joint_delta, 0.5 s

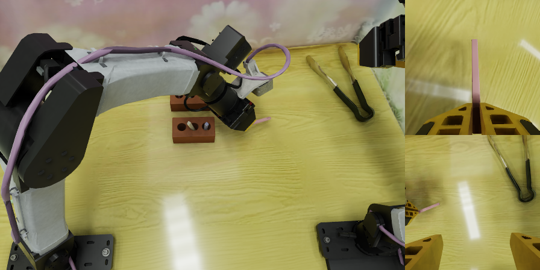R joints 3 71 83 -78 -6 6, 258 -278 266, 40 12 -91, 0 -99 -13, 59. L joints -47 116 80 -30 27 3, 256 -80 67, -9 -58 -81, -81 -43 39, 6. Camera -44 45 634, 43 -4 -90, -5 -100 2

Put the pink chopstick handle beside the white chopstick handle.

R500500500500500500501 L613419538243576232494
